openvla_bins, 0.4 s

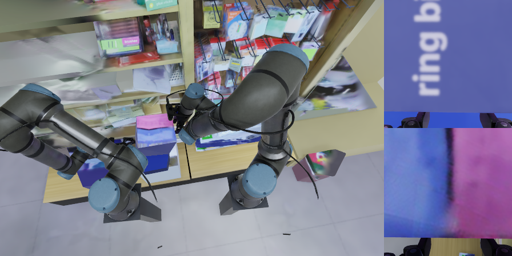R -93 -3 1093, -37 51 78, -23 -86 45, 60. L -322 116 1220, 98 -10 18, 17 87 -46, 60. Camera 1804, -2 -47 -88

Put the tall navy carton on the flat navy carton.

124 129 128 128 128 128 175 125 129 129 128 128 128 175
